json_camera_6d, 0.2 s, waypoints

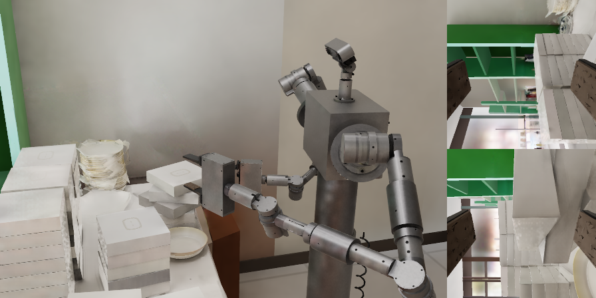R -11 112 1990, -99 -4 11, 0 94 33, 78. L -95 63 1422, -68 -25 69, 0 94 35, 78. Base. Camera 990, 0 -94 -34
{"right": {"position": [-0.011, 0.112, 1.990], "rotation": [0.118, -0.331, 0.936, -0.003, 0.943, 0.334], "gripper": 0.078}, "left": {"position": [-0.095, 0.063, 1.422], "rotation": [0.734, -0.235, 0.637, 0.000, 0.938, 0.346], "gripper": 0.078}, "base": [0.000, 0.000, 0.000]}

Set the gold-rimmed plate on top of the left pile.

{"right": {"position": [0.004, 0.090, 1.980], "rotation": [0.118, -0.331, 0.936, -0.003, 0.943, 0.334], "gripper": 0.078}, "left": {"position": [-0.095, 0.063, 1.422], "rotation": [0.735, -0.234, 0.636, -0.002, 0.938, 0.347], "gripper": 0.078}, "base": [0.000, 0.000, 0.000]}
